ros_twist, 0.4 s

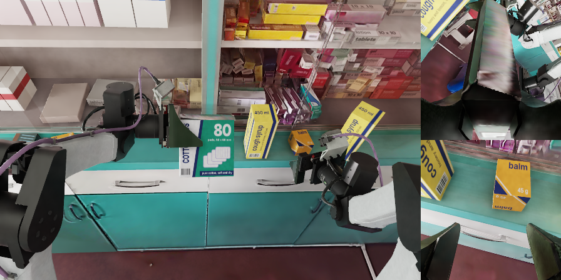R 437 -298 946, 93 23 -28, 25 -97 3, 86. L 405 24 1075, 9 -99 -10, -65 -13 75, 35. Camera -8 14 1591, 63 -4 -78, -2 -100 3

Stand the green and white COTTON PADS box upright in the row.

right_twist: {linear: {x: 0.004, y: -0.003, z: -0.005}, angular: {x: 0.00, y: 0.01, z: -0.02}}
right_gripper: {position: 0.087}
left_twist: {linear: {x: 0.059, y: -0.017, z: -0.038}, angular: {x: -0.02, y: -0.72, z: -0.10}}
left_gripper: {position: 0.030}
